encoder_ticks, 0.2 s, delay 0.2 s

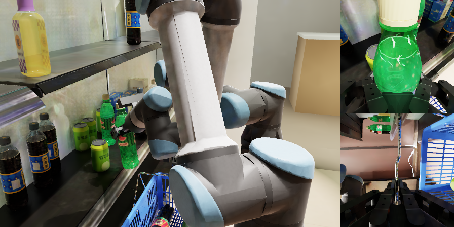R joints -223 -6 114 -297 44 96, 299 -102 22, -1 99 -11, 0 -11 -99, 6. L joints -234 -57 135 -217 -77 -12, 480 -93 166, 61 -46 -65, -60 -80 1, 57. Camera 77 765 584, 25 -91 -34, -97 -26 0
-493,1983,3344,-1331,2548,3146,6,-618,1401,3587,-420,1173,1910,57

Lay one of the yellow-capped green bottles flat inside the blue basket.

-493,1983,3344,-1331,2548,3146,0,-625,1370,3635,-408,1205,1871,18
